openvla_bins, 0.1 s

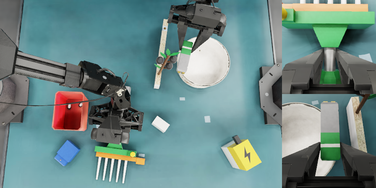R 135 -137 717, -20 78 60, -97 -25 1, 28. L -74 122 762, -8 69 72, -99 -13 1, 15. Camera 791, 0 -20 -98

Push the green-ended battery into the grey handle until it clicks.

118 121 130 130 128 125 59 128 128 128 128 128 128 0
